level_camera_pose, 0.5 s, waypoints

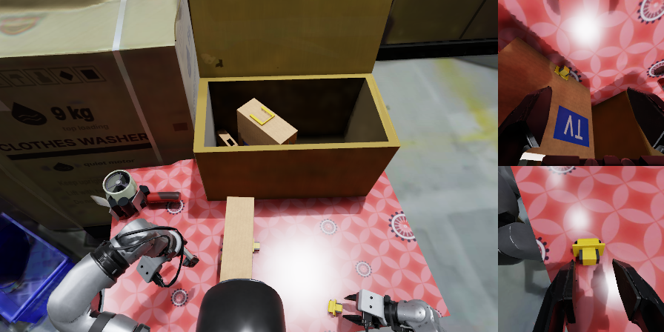R 252 862 128, -70 68 19, 26 0 96, 38. L -166 756 246, 20 96 19, -71 1 71, 79. Camera 899, 0 83 55, 100 0 0
R563716282430568519526500596038 L459689311520596519429501571079

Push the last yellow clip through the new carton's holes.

R560720282431570518526501597039 L459689311520596519429501570080
